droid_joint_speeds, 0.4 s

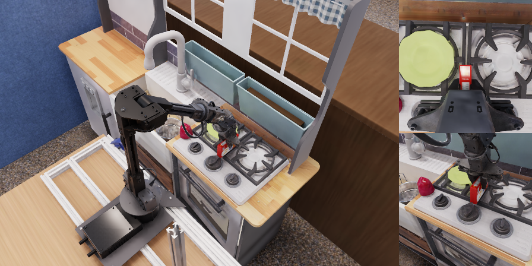R joints -2 2 37 4 28 -8, 304 -5 55, 35 1 -94, 5 -100 1, 15. Camera -178 -424 825, 43 49 -76, 75 -66 0

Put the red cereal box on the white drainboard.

[0.00, -0.17, -0.09, -0.01, 0.30, 0.00, 1.00]
